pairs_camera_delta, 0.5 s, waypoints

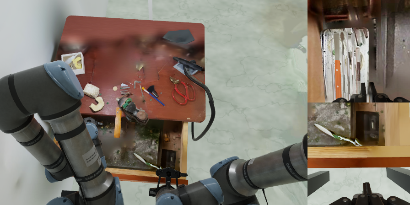R 46 354 932, 1 20 98, 100 8 -3, 0. L -353 215 1166, -32 33 89, 95 19 27, 9. Camera 1012, 0 -37 -93

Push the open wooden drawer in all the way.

R: position x=+0 y=+0 z=+0 grip=-1 | L: position x=+6 y=-15 z=-50 rotation rx=-0.2 ry=+3.1 rz=-1.2 grip=-1
